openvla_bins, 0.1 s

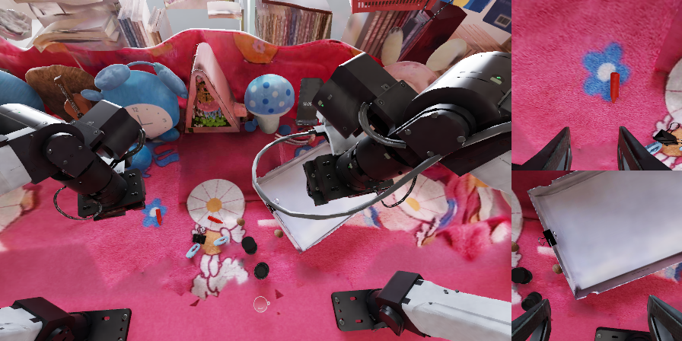R 134 27 398, -8 30 95, 97 -19 15, 74. L -260 76 461, -8 46 88, 94 -27 22, 37. Camera 547, 4 -50 -86

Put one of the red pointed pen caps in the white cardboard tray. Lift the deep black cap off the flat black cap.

118 135 130 125 127 125 181 130 129 132 127 128 127 95
